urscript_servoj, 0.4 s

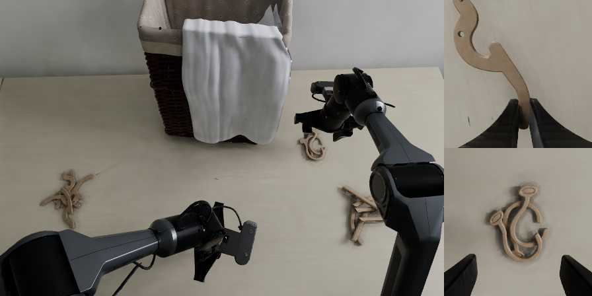R joints 5 126 -101 0 65 9, 458 -263 86, 7 1 -100, -10 -100 -1, 70. L joints -61 105 -59 2 43 44, 175 14 62, 6 -9 -99, -96 26 -8, 9. Camera -2 3 855, 48 -1 -88, 0 -100 1
servoj([0.0788, 2.2024, -1.7695, -0.0058, 1.1302, 0.1614]) # right
rq_move(76) # right
servoj([-1.0618, 1.8292, -1.0324, 0.0385, 0.7511, 0.7745]) # left
rq_move(232) # left

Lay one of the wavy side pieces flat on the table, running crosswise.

servoj([-1.2000, 2.0297, -1.3326, 0.0457, 0.8991, 0.8011]) # left
rq_move(255) # left
